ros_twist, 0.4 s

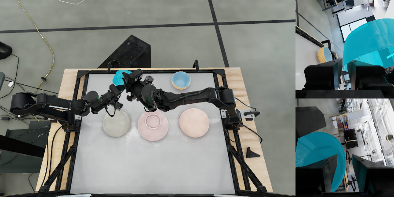R 138 124 331, 75 66 1, 13 -17 98, 25. L 149 132 218, 63 -77 -4, -23 -24 95, 7. Camera -297 5 1016, 42 1 -91, -1 -100 -2

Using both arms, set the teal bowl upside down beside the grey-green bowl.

right_twist: {linear: {x: -0.002, y: 0.001, z: -0.005}, angular: {x: -0.01, y: 0.00, z: 0.01}}
right_gripper: {position: 0.000}
left_twist: {linear: {x: 0.000, y: 0.000, z: 0.000}, angular: {x: 0.00, y: 0.00, z: 0.00}}
left_gripper: {position: 0.000}
